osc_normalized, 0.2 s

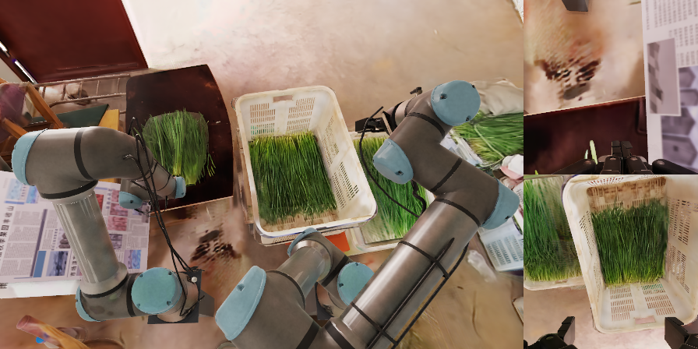R 377 -326 606, 47 3 -88, -1 100 3, 88. L 431 442 52, 0 0 -100, -4 100 0, 4. Camera -97 8 1248, 47 -3 -88, -2 -100 2

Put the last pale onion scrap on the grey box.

[0.000, 0.000, 0.000, 0.000, 0.000, 0.000, -1.00, 0.041, -0.011, 0.075, 0.000, 0.000, 0.000, 1.00]
